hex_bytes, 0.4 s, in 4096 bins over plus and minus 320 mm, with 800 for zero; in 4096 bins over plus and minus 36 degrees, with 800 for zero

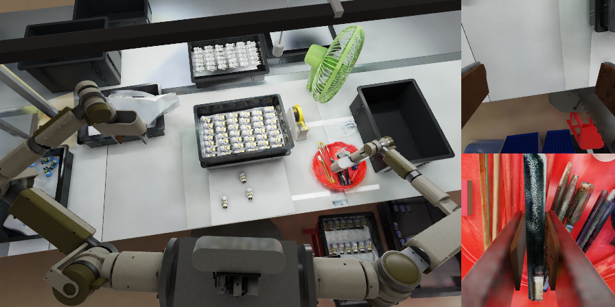R 521 1225 417, -3 100 8, 93 0 37, 13. L -361 817 389, 0 100 2, 100 0 -3, 84. Camera 1273, -1 93 38, 100 2 0

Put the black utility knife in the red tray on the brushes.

7FB7FE83F800800800FFF800800800800800800000
